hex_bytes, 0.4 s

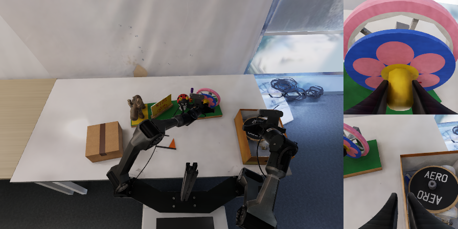R 369 683 400, 6 65 76, 100 0 -8, 11. L 185 849 630, 49 48 73, 87 -27 -41, 26. Camera 966, -1 84 55, 100 1 0

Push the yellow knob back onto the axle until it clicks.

75A6498A49A8778659B3A80180B7848008008008A9
